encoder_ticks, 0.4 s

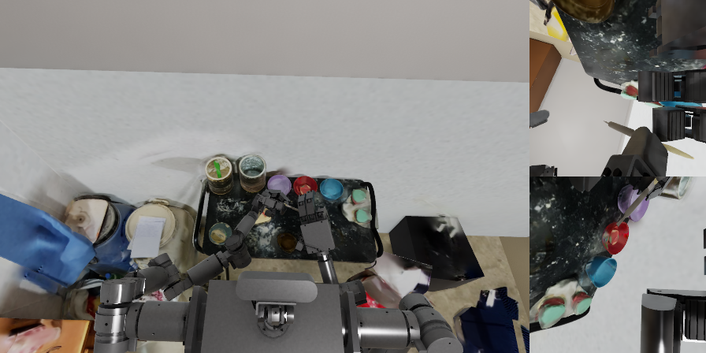R joints -134 114 -133 125 128 -19 -20, 389 -146 225, 66 -6 -75, -73 19 -65, 121, tips -60 -29 152, -100 -166 147, -76 -187 143, -6 -90 64. L joints -111 -97 -36 71 -143 34 -139, 474 -65 147, -28 -95 10, 63 -26 -73, 0, tips -58 100 108, -54 105 105, -24 109 102, -11 105 32. Camera -86 26 1335, 51 0 -86, 3 -100 1
527,3343,531,3474,3500,1835,1817,121,-60,-29,152,-100,-166,147,-76,-187,143,-6,-90,64,780,941,1637,2856,417,2438,466,0,-58,100,108,-54,105,105,-24,109,102,-11,105,32

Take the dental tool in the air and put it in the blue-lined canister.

527,3343,531,3474,3500,1835,1817,124,-60,-29,152,-100,-166,147,-76,-187,143,-6,-90,64,678,928,1638,2810,463,2490,674,0,-58,100,108,-54,105,105,-24,109,102,-11,105,32
